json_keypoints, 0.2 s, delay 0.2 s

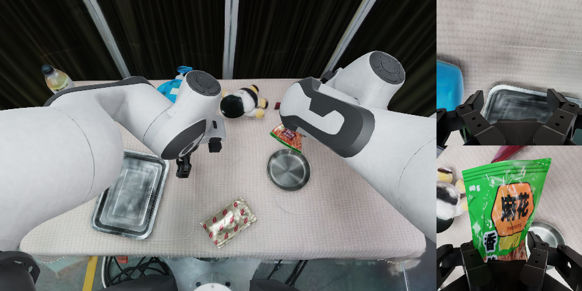R 523 -227 146, 12 17 -98, -51 -83 -21, 55. L 425 106 98, -15 25 -96, -98 -19 11, 85. Camera 181 -10 849, 36 1 -93, 4 -100 1
{"right": {"points": [508.4, -248.3, 263.7, 541.8, -196.4, 154.3, 503.7, -258.6, 138.6]}, "left": {"points": [443.4, 76.2, 213.0, 373.8, 96.4, 103.9, 476.0, 116.1, 92.6]}}

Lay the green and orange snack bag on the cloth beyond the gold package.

{"right": {"points": [484.8, -192.8, 249.5, 518.0, -143.2, 138.8, 477.9, -205.0, 124.5]}, "left": {"points": [473.1, 136.8, 218.6, 409.4, 158.7, 106.3, 513.9, 163.1, 97.0]}}
